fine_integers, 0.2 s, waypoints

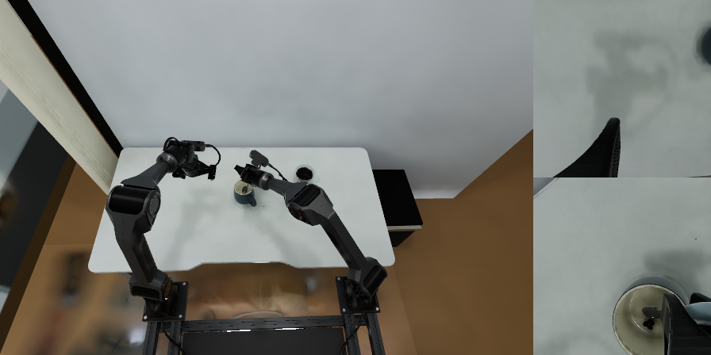R 460 31 150, 50 -2 -86, -52 -80 -28, 12. L 402 225 261, 22 -3 -97, -10 -99 1, 99. Camera -189 4 1154, 54 -3 -84, -4 -100 1
46004,3141,14979,-27533,9145,-7501,1172,40161,22529,26105,30967,-1547,3508,9862

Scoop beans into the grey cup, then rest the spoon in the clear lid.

45953,3695,15063,-27534,8658,-7653,0,40129,22545,26095,31010,-1366,3542,9980
